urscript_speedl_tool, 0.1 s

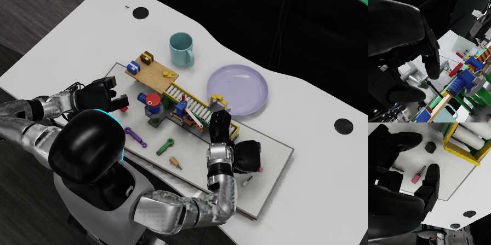R 157 1311 666, -13 90 42, 95 0 31, 37, tips -10 61 132, -10 109 130, -48 45 62. L -178 1201 789, 47 52 71, -88 24 41, 26, tips 5 -72 131, 6 -102 130, -40 -46 63. Camera 1383, 0 86 50, 100 0 0

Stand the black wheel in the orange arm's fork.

speedl(in_tool([-0.012, 0.007, -0.003, 0.27, -0.09, -0.57]), a=5) # right
rq_move(170) # right
set_thumb([0.000, 0.000, 0.000]) # right
set_index([0.000, 0.000, 0.000]) # right
set_middle([0.000, 0.000, 0.000]) # right
speedl(in_tool([0.000, 0.000, 0.000, 0.00, 0.00, 0.00]), a=5) # left
rq_move(198) # left
set_thumb([0.000, 0.000, 0.000]) # left
set_index([0.000, 0.000, 0.000]) # left
set_middle([0.000, 0.000, 0.000]) # left
